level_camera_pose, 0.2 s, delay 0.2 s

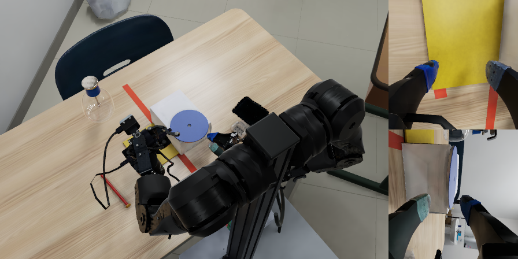R 46 1067 607, -83 15 54, -12 -99 8, 35. L -133 1103 599, -5 91 42, 80 -21 56, 57. Camera 1150, 0 86 52, 100 0 0
R511767402417515554488401508035 L467776400495591542580479556057

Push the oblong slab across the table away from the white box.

L465775400491590543582483554056
